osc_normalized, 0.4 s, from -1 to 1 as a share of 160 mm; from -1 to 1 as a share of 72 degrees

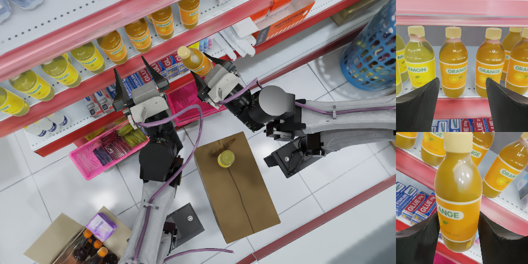R 312 -31 717, 95 30 11, 23 -88 42, 45. L 354 112 770, 92 -6 39, -8 -100 2, 58. Camera 78 109 1229, 18 -11 -98, -50 -87 0

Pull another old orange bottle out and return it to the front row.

[0.031, -0.022, 0.063, 0.190, 0.076, -0.152, 1.00, -0.002, 0.004, 0.004, 0.001, 0.002, 0.001, -0.33]
